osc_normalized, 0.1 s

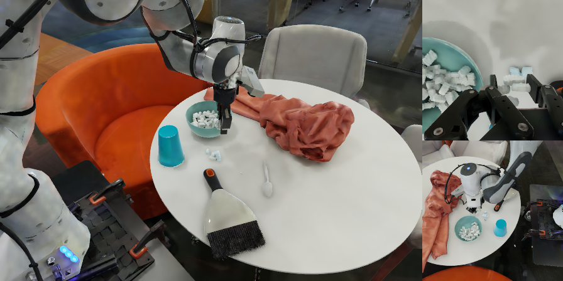R 560 5 103, -1 2 -100, -60 -80 -1, 43. Camera 28 -496 701, 51 54 -67, 72 -69 -1

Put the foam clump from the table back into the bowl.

[0.041, 0.082, 0.001, 0.000, 0.000, 0.000, 0.93]
